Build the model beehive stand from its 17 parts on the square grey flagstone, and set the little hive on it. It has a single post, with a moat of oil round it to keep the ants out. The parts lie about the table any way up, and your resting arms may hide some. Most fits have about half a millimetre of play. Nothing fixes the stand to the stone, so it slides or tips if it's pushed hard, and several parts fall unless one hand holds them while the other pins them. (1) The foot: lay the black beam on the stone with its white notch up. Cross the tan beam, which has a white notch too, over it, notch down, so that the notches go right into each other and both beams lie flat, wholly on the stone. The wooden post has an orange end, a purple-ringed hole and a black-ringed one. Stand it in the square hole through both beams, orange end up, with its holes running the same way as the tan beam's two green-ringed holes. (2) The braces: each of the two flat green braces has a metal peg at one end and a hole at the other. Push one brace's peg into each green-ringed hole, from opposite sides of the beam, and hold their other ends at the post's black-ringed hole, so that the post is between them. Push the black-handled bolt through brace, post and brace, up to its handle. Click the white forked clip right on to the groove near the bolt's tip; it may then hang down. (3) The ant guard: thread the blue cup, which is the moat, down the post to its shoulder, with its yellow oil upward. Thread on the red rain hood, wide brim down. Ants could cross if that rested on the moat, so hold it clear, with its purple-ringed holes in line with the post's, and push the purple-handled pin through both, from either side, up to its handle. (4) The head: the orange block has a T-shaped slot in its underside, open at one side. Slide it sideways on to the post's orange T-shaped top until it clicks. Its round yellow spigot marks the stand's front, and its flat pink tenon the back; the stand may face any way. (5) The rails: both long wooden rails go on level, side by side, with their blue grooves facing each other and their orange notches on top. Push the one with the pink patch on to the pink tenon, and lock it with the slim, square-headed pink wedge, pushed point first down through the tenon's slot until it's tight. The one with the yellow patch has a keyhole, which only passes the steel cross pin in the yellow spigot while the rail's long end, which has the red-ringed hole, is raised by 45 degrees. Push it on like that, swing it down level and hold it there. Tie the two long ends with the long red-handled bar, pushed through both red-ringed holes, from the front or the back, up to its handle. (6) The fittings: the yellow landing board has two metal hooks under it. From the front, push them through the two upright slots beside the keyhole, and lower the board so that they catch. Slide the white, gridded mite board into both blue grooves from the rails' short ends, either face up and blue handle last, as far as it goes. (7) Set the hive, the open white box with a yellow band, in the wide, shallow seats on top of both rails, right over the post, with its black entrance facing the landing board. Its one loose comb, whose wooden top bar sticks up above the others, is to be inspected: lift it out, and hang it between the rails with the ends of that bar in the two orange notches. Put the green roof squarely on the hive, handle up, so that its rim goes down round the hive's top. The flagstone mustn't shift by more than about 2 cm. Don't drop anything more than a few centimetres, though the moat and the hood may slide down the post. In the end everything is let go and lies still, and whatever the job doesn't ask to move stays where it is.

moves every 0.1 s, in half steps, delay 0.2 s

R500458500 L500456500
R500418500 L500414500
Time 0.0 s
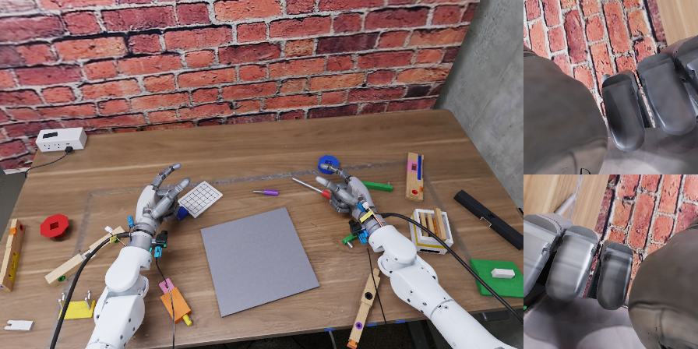C550 R540687408405495530477449417094e603655275 L452675395587488547463547580094e432654251

R511390496498498498500 L484390485493500503500
R520392489493496495500 L470398473485500506500
R535414481487494492500 L460426461481502507500
R542428478484494489500 L456448458478502509500
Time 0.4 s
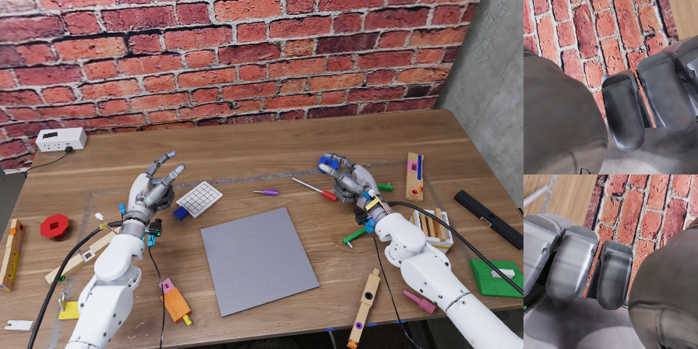C550 R542672408405497530476447419094e611652273 L450660394587491548462551578094e425651246

R544446481484496489500 L458468461476500508500
R544444481484494489500 L457468463478500509500
R548444481482494489500 L455466462476500508500
R547444485484496489500 L453468464478500509500
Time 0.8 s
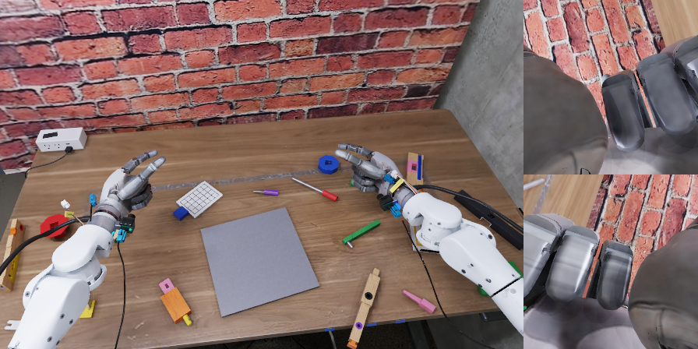C550 R550660404404506526476438425094e624641271 L442651387588502548461561569094e412641237

R547444483484494489500 L453464464478500509500
R549448484484494489500 L453466464478498509500
R549448488486496488500 L456466469480498509500
R530466493491498492500 L473476481489500506500
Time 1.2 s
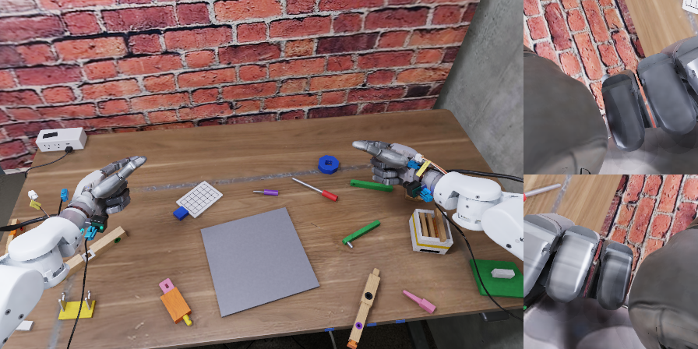C550 R558651400403516520475430434094e633630272 L433646379587514547458570558094e404630233

R521468495495498495500 L476482484491500505500
R520474491492496497500 L481488483488500502500
R525472496493498495500 L478484484489500504500
R523476498493500495500 L480484489493500505500
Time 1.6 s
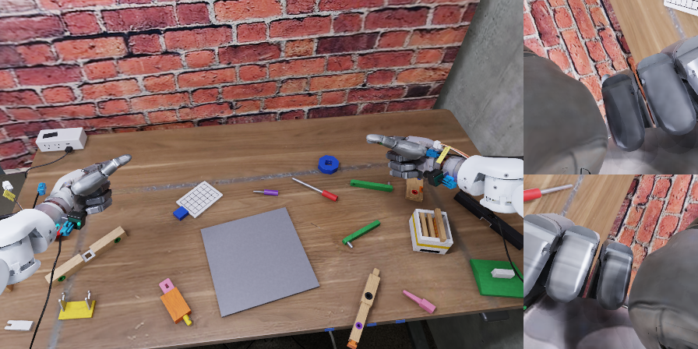C550 R564644397404522516473426438094e637622273 L428642375587521545456574551094e400623232

R516482499495500495500 L481488491493500503500
R514484500496498497500 L485492492494500501500
R512486498 L485492492494498501500
R512486498496500497500e499500506 L487490494
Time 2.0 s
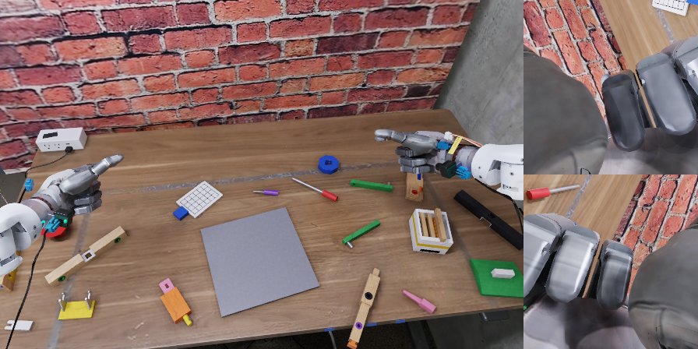C550 R568641396404526514471424442094e639617274 L425639372586525543454576546094e398618232

R513488496e497500508 L487490494495500503500
R508486499496500499500 L489494494
R504490501 L492496497e503508505
R504496501 L496498499e503514505
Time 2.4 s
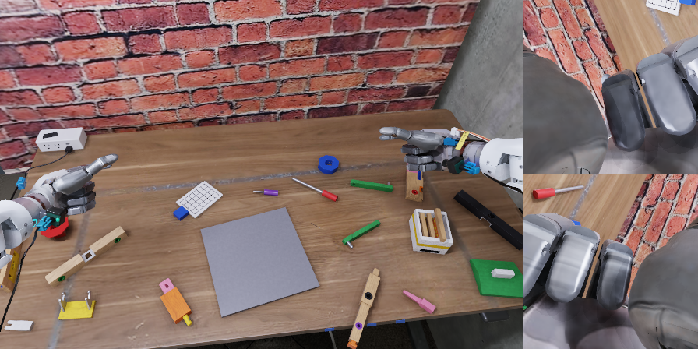C550 R570639396405528513470423444094e639615275 L423638371586528543454577544094e397616232

hold
L502496502
L502498500
hold
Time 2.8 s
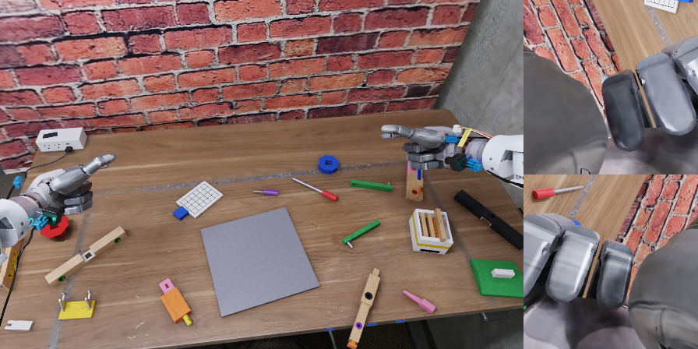C550 R570638396405528512470423444094e639615276 L422638371586528543453577543094e397617232

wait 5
R522518500502500490500
R547536499503500482500
R559546497502500478500
R537530496500500486500
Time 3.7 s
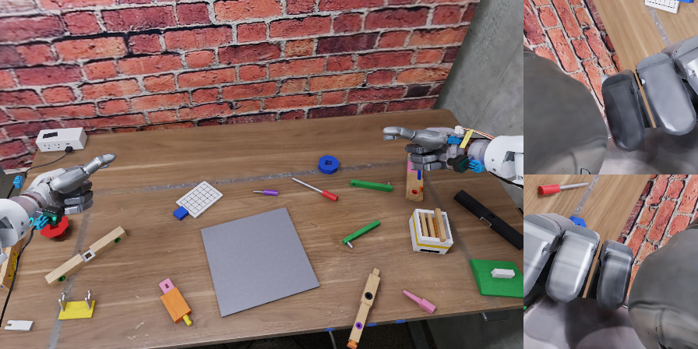C550 R573640396406532512467424443094e640614275 L422638371586528543453577543094e397617233

R537528498500502486500e500514490
R549536498503500482500e498516488
R553542496501500480500
R533528497500500488500
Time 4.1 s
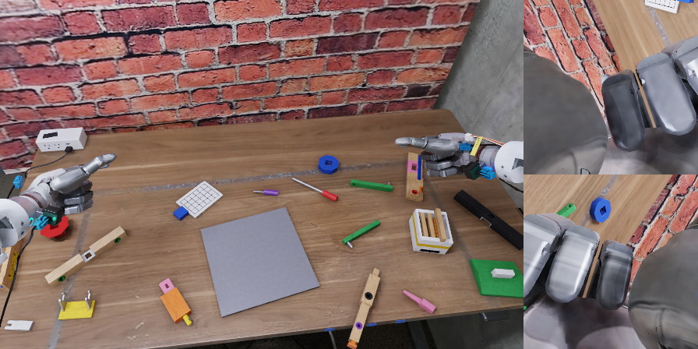C550 R583647395411544513457430443094e641612272 L422638371586528543453577543094e397617233

R537528498500502486460
R549536498503502482460e500510486
R559546497502500478474e501514484
R531530495500500490492
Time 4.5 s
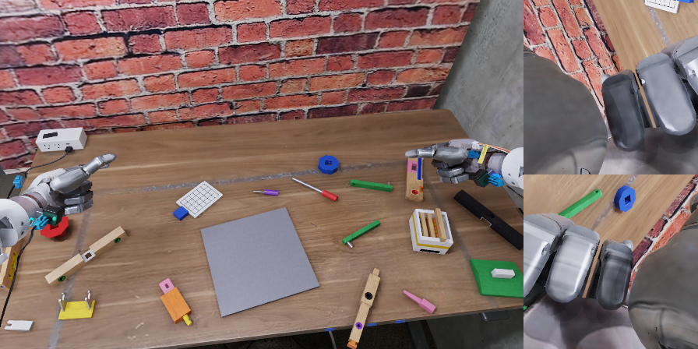C550 R592653395417554514449436442060e641612270 L422638371586528543453577543094e397617233

R531528497502500488500
R545536497503500482500
R558546495502502478500
R537532496500502488500e497514491
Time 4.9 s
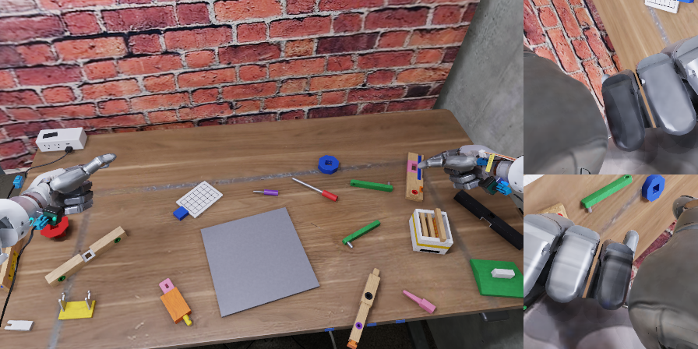C550 R601660395424563515442443442043e642613268 L422638371586528543453577543094e397617233

R537532498500500486500e497518493
R545536499501500482500
R555542499501500480500
R535534496500500488500
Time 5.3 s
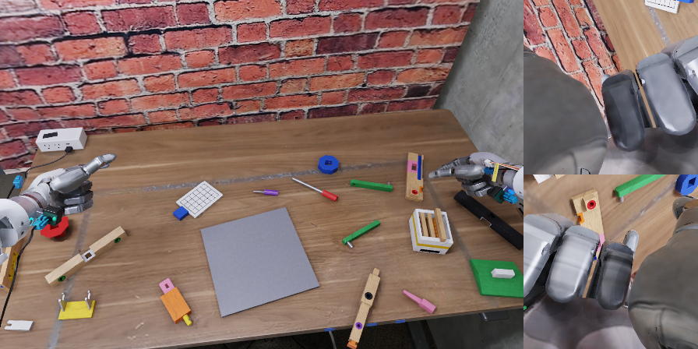C550 R610667394432572516435452442043e642614266 L422638371586528543453577543094e397617233

R537534496500502486500
R549538498503500480500e497516491
R559548495502500478500e496520489
R532534493500502490500
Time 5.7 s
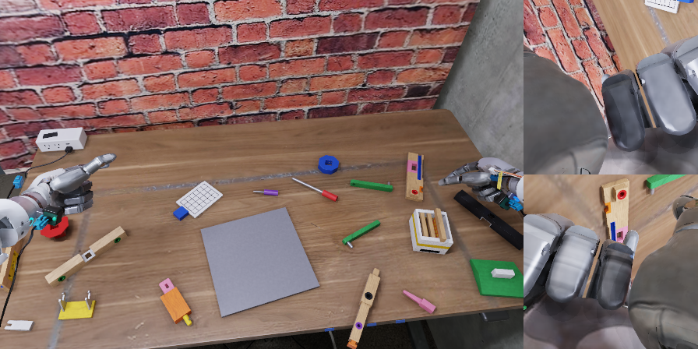C550 R620673394442579517429461441043e642614265 L422638371586528543453577543094e397617233

R531534495500502488500
R547538497501500482500
R558550495502500478500
R537534496500500486500e495516495
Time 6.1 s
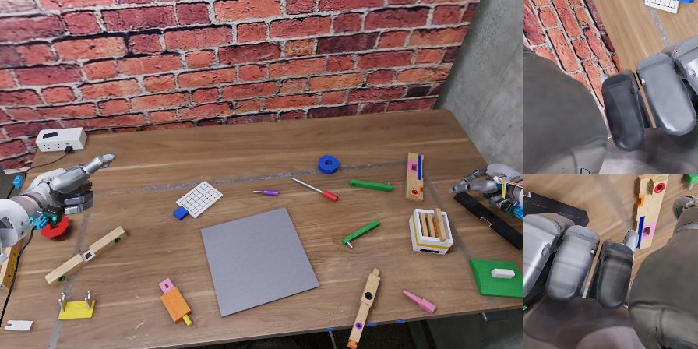C550 R629680394451585519425470442043e642617263 L422638371586528543453577543094e397617233

R534534493500500486500e494520497
R545538499501500484500
R557546499501502480500
R535532498500502486500
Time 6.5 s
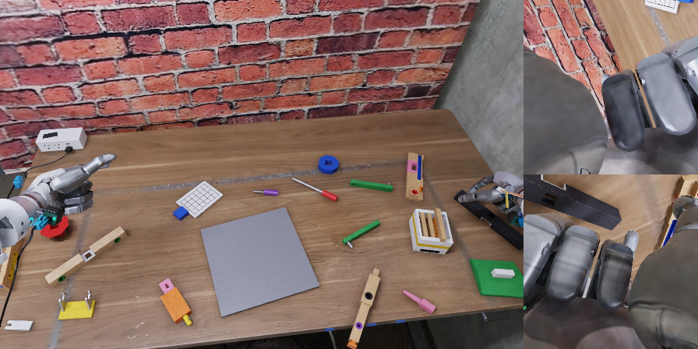C550 R638687393463591519421480441043e641618263 L422638371586528543453577543094e397617233

R529526499502500488500
R532524501502500486500
R536528500502500486500
R526524500502500490500e492520501
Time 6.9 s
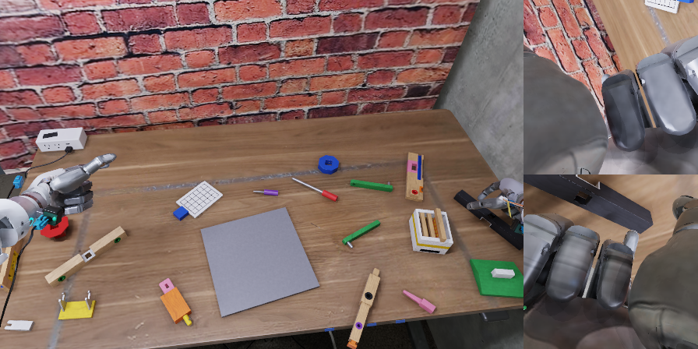C550 R646694392473594520419489442043e641620263 L422638371586528543453577543094e397617233

R518518499501500494500e492520499
R512516500501500496500
R512510504501500494500
R510510504
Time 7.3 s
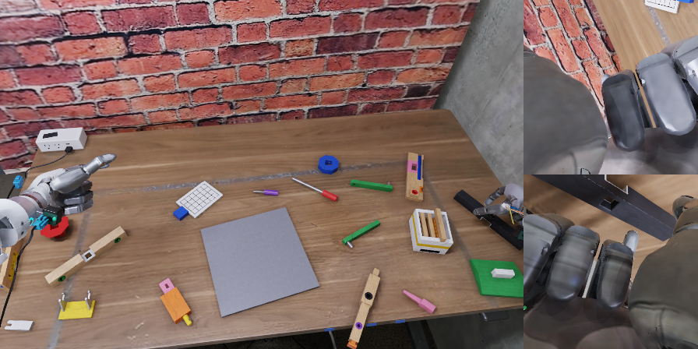C550 R652698392480596521419495442043e640622263 L422638371586528543453577543094e397617233

R508508501501500496500
R510508502501500494500
R510508504
R508508503503500496500
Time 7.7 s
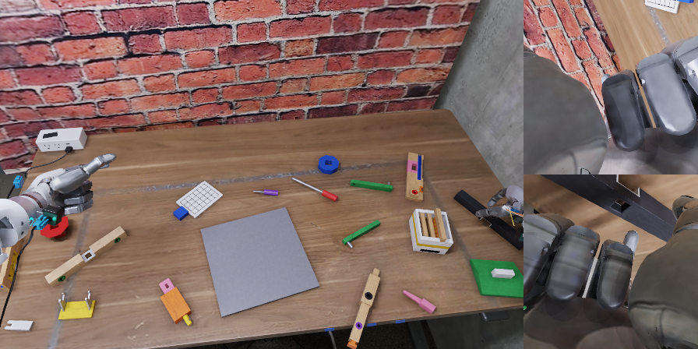C550 R655700392483596521418498442043e639623264 L422638371586528543453577543094e397617233

R502504502
R496502501
hold
R496500501
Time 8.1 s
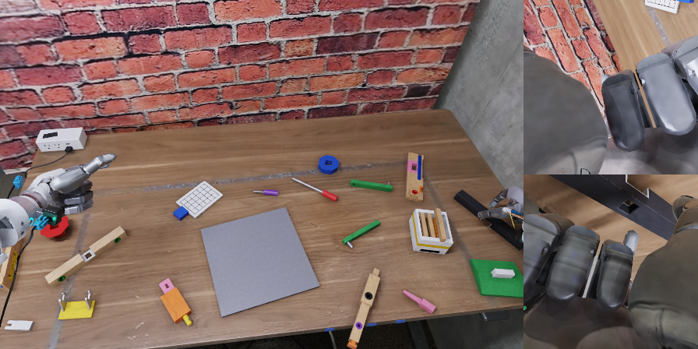C550 R656701392485597521418500443043e639624264 L422638371586528543453577543094e397617233

R496500501
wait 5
R508512511
R513524520
R517526521
R512516516
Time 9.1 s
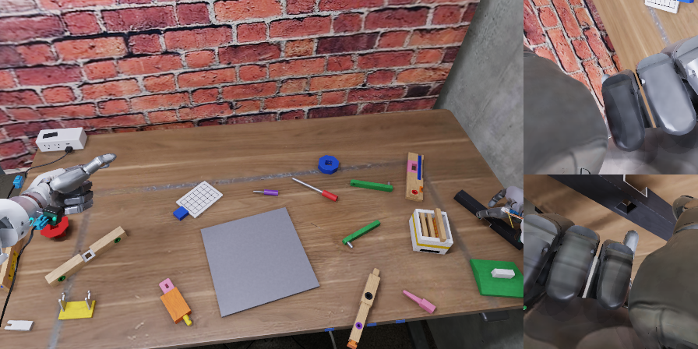C550 R657703393485596522419501442043e638625265 L422638371586528543453577543094e397617233

R506512511
R503514509
R501516506
R503512505
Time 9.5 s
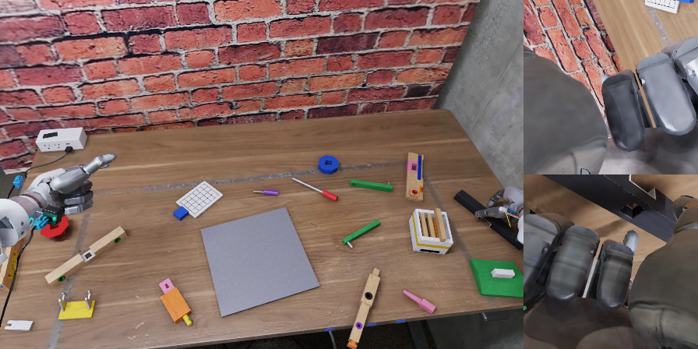C550 R658706396485596522418501442043e636627268 L422638371586528543453577543094e397617233

R503510507500500500492
R501512506500500500492
R499514504
R502508502500500500466
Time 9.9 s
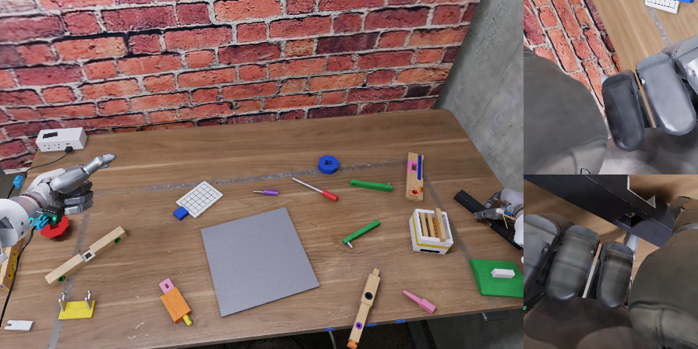C550 R658709397485597521419500442037e635629270 L422638371586528543453577543094e397617233

R504502503500500500466
R504498501500502500478
R504498501500502500478
R504498501500500500478
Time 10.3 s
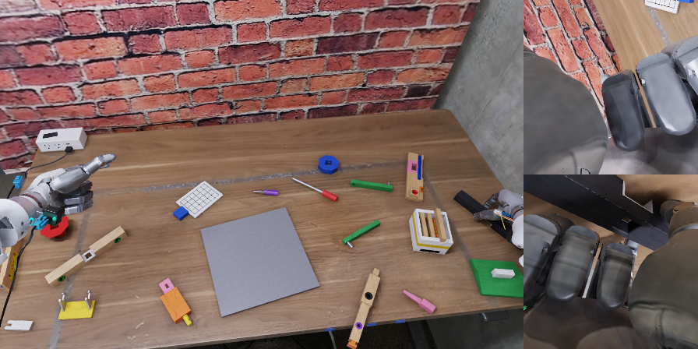C550 R658711397485597521419500442024e634629270 L422638371586528543453577543094e397617233

hold
hold
hold
hold
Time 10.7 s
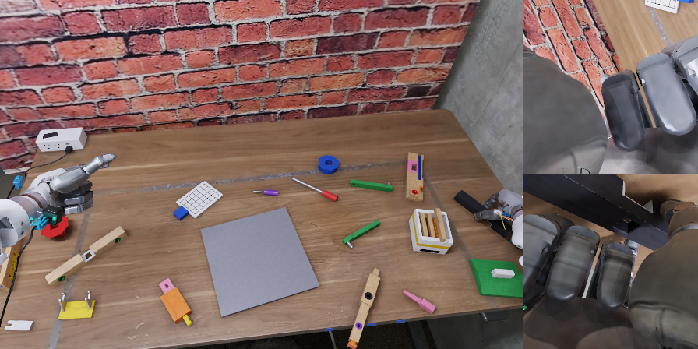C550 R658711397485596522419500442024e634629270 L422638371586528543453577543094e397617232

R495474495 L527512496506508501500
R485448492 L554524493512516504500
R479428495 L571538487512520504500
R484450499 L546530489506512503500
R469464491502496502490 L546528491506512503500
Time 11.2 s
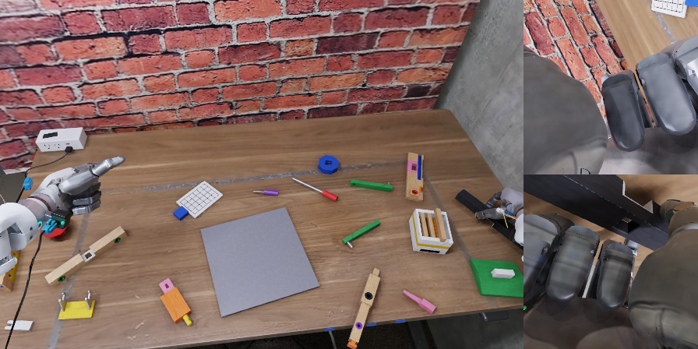C550 R656706395485597521418499442024e636627268 L429639370588528538455573551094e398619231

R450468482499496504490 L558528493512516504500
R436456482501494504490 L575538488512522504500
R459468491 L548532490506514501500
R459470489503496505490 L546528491508512501460
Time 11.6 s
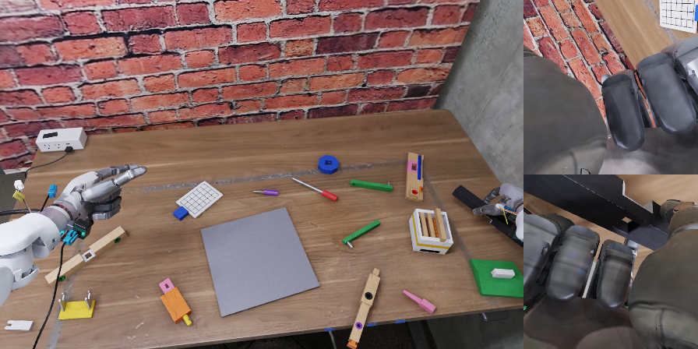C550 R649699393482596520419498441024e639623264 L439644369591528531458567561094e399622229

R452466486501496506490 L556530491512516504460
R435458487503492507490 L573538487512522504473
R460468496504494503490 L546526491506514503491
R459474491503494505490 L543524495508512503500
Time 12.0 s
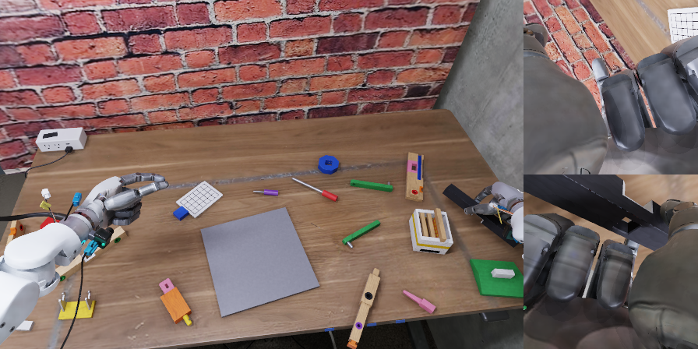C550 R640693390478595520421495438024e641621260 L450649368593528523464561570050e401625229

R447470487503492509490 L554526494513516506500
R431462487502490511490 L571536489512520504500
R459474493503494507490e498508488 L542526493506512501500
R459474493503494507490e498512486 L541524495508512501500
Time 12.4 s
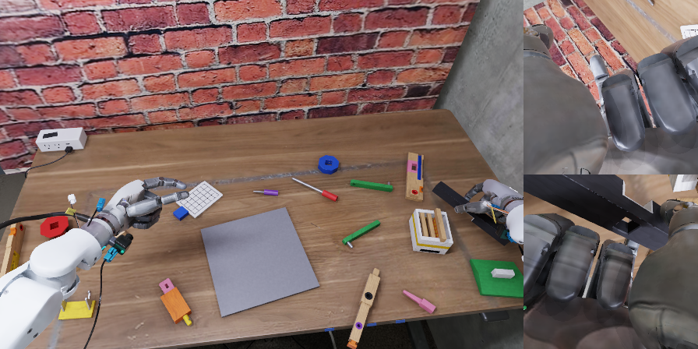C550 R630688387472594520425492435024e641620257 L460653366594530515470554578042e403628230

R445472489502492511490 L554528494512516504500
R429464488504490513490 L570536491512520504500
R456474495503494507490 L543524495508512503500
R456478495503494509490 L541520495508512501500
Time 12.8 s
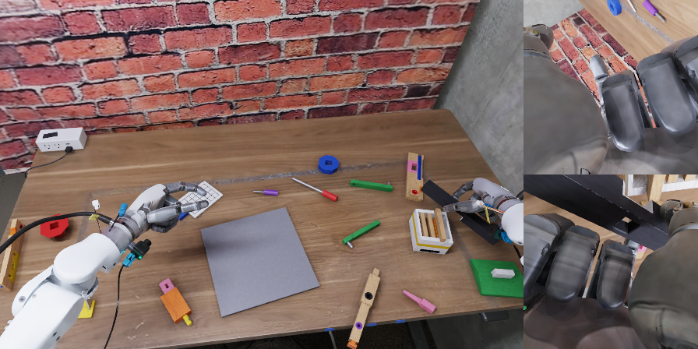C550 R620684385466592519429488431024e641621254 L470658365594532507478548585042e405633233

R445474491504492511490 L554526494512516504500
R429468488506488515490 L570534491514520504500
R455476493505492509490 L543524495508512503500
R456478495505492509490 L543522497508512503500
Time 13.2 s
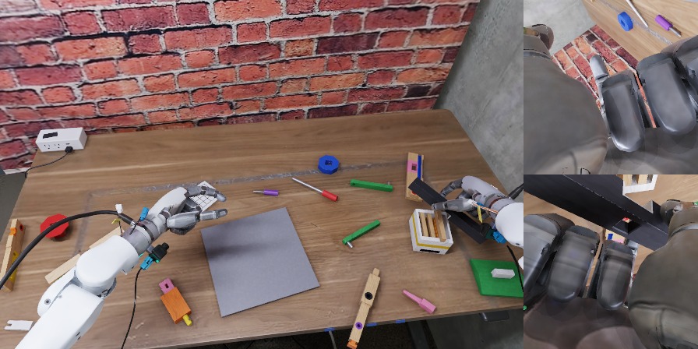C550 R610680383458589518434484427024e641622252 L481662363594535499486540590042e409637236

R442476493504492513490 L554526494512516504500
R427472488505488517490 L570532491514520504500
R454478495504492511490 L543524495508512503500
R456480495504494511490 L541522495508512503500
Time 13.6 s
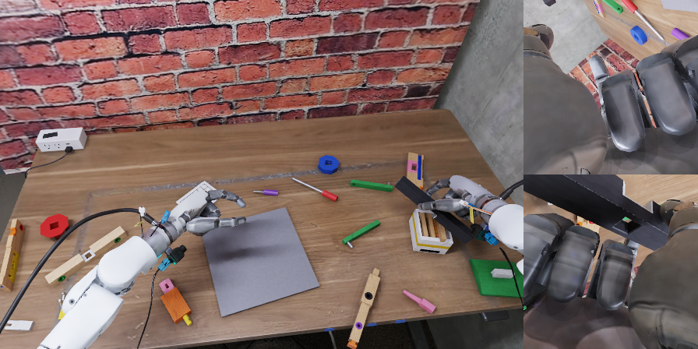C550 R599677381450585517439480423024e640624250 L491667362592538492494533594042e413642241

R443480491504492515490 L554528494512518504500
R423474490507490517490 L570532491512522504500
R452478496506494511490 L543522497508512503500
R450480494504492513490 L514508500
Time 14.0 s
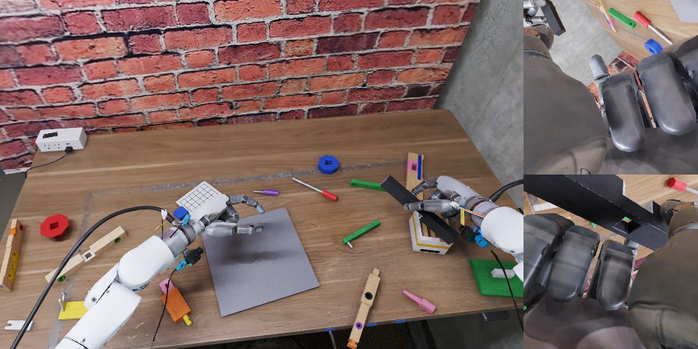C550 R589674379442580516446476420024e639626249 L501672361590541485504526597042e417645246

R440478492506492515490 L500504502
R423476490507490519490
R421478489509490520490
R423480490509490522490 L498504500
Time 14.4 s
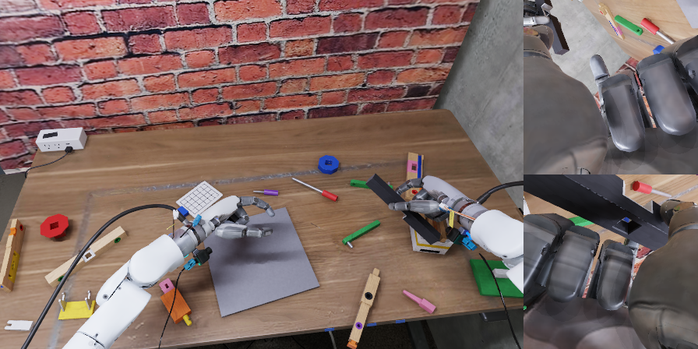C550 R578671377433573515452473416024e637630248 L505673360589542483508523597042e420647249

R423482488507490521490 L498504500
R423482486507490521490
R421480487509492522490
R421482487508492524490
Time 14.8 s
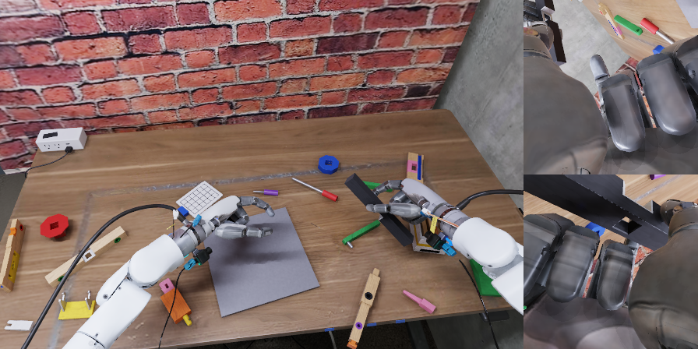C550 R564669374423562513462471412024e634635246 L505673360589542483507523597042e420647249

R421484485508492524490
R423488486508494524490
R423490486508494524490
R423490486508494524490
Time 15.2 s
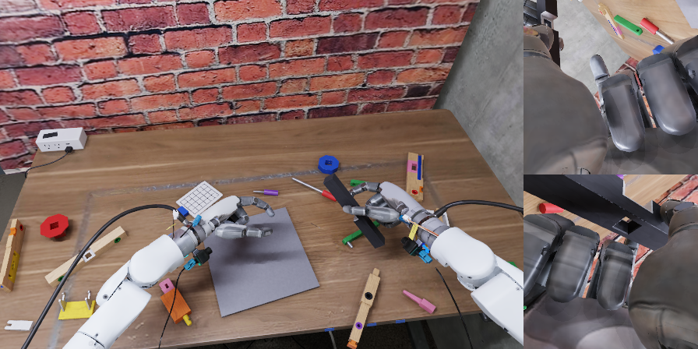C550 R549666371414549512471470409024e629641245 L505673360589542483507523597042e420647249

R423492486508494524490
R423492486506494523490
R422494483506494523490
R422494483508496524490
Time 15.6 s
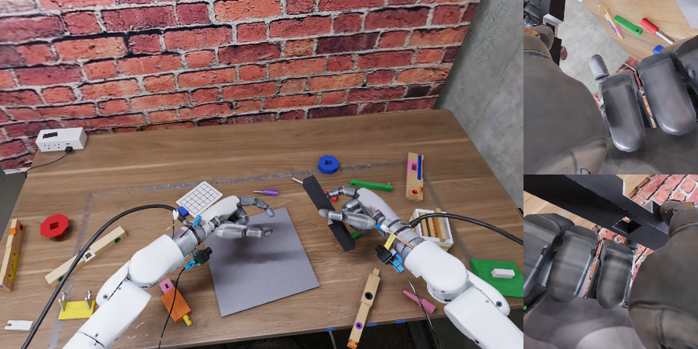C550 R534666368407534510479471407024e622648244 L505673360589542483507523597042e420647249

R428496484509496522490
R451496490506496515490
R462496494504498513490
R464494496504500511490
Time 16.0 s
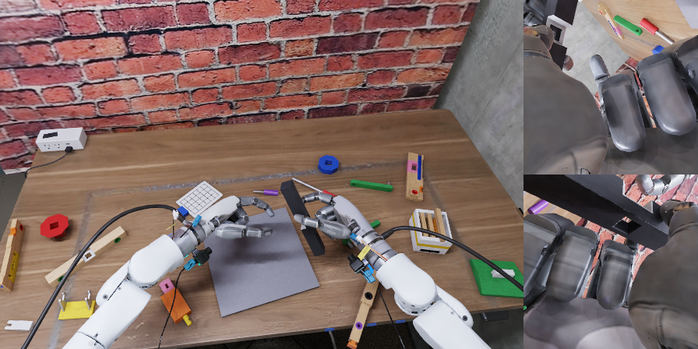C550 R521666365403521508486473405024e614654244 L505673360589542483507523597042e420647249

R463496492504500511490
R471494493505498509490
R476494496503498509490
R480492499503500507490
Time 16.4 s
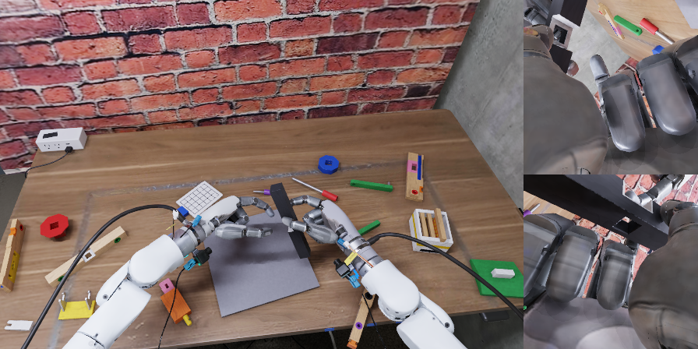C550 R514667363401514508488474404024e610656244 L505673360589542483507523597042e420647249

R480492497503500507490
R482492497503500507490
R484492499503500507490
R484492499
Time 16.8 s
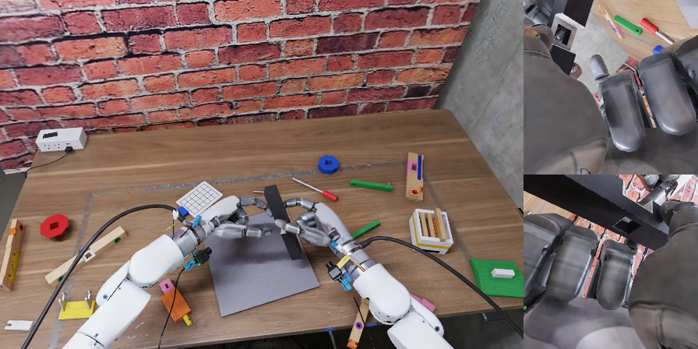C550 R511667362401510508490474404024e607658244 L505673360589542483507523597042e420647249

R490492500
R496490501
R500488502
R500488502
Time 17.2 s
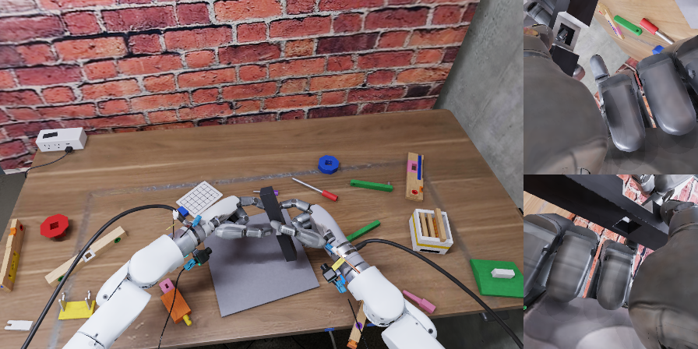C550 R509667362401508508490474404024e605659245 L505673360589542483507523597042e420647249

R500488502
R500488502
R500488502
R500490502
R500494502
R500496502
hold
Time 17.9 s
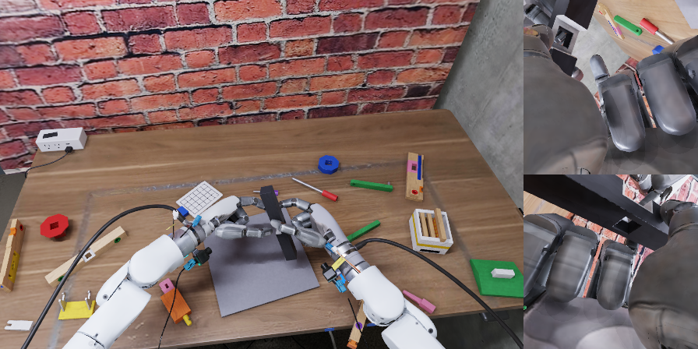C550 R509667362401508508490475404024e605659245 L505673360589542483507523597042e420647249

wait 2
L513510494498500500500
L524516492
L530518489496502499500
L521506493
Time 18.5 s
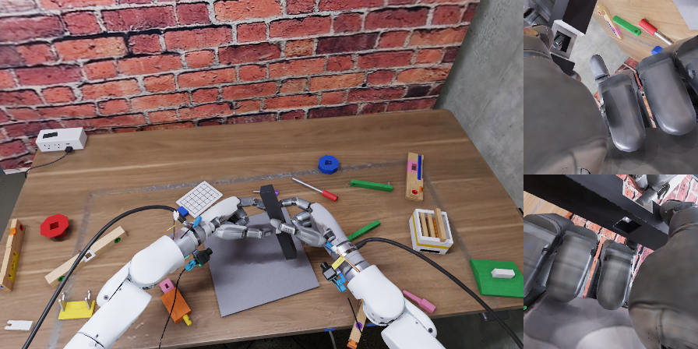C550 R509666362401508508490475404024e605659245 L506675360589543483507524597042e420647249

L517502497
L516502499
L521504497
L517502497
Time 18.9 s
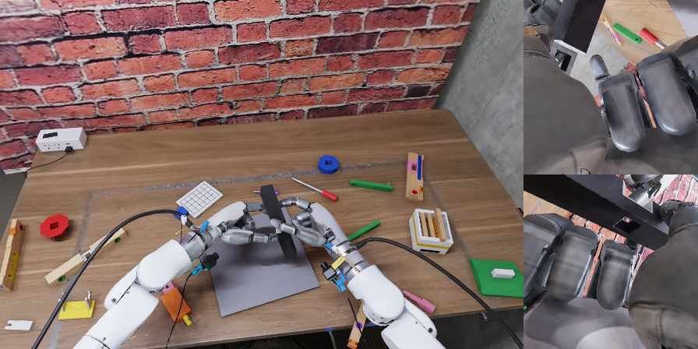C550 R509666362401508508490475404024e605659245 L509677359589542482508525596042e421648249

L514502498
L516504499
L519502497
L511502498498500500460
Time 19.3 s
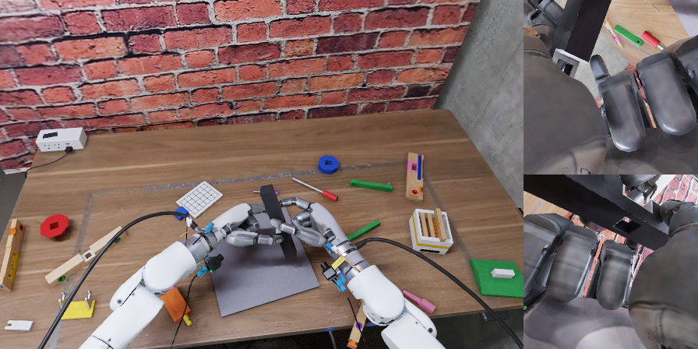C550 R509666362401508508490475404024e605659245 L512678358589542482508525597042e422649249

L506500499498500500460
L504496501500500498478
L504496501500500498478
L504496499500500498478
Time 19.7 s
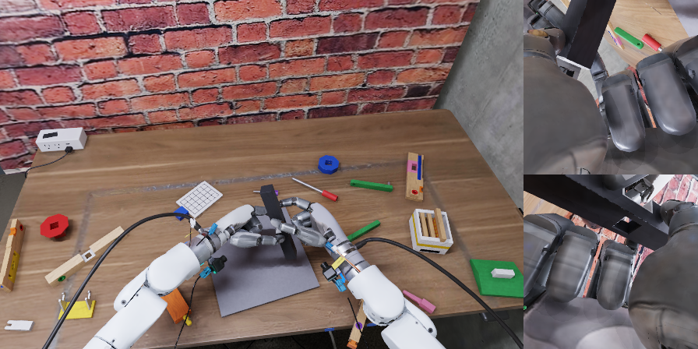C550 R509666362401508508490475404024e605659245 L513679358589542482507526596025e423649249

L504496499
L504496501
L504496501
L504496499
L504496499
L504496501
L504496501
L504496499
L504496499
L504496501
L504496501
L504496499
L504496499
L504496501
L504496501
L504496499
L504496499
L504496501
L504496501
L504496501
L504496499
L504496499
L504496501
L504496501
L504496501
R498500500500500500518 L504496499
R500500500500500500518 L504496499
R500500500500500500516 L502498498
R500506500 L502494500
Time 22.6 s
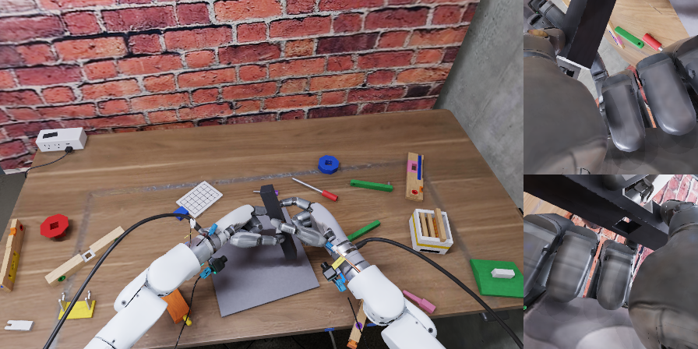C550 R509666362401507508490475404030e605659245 L513679358589542482507526596025e423650249

R500508500 L502494502
R502508500 L502492502
R502510500 L502492500
R518510499 L502490500
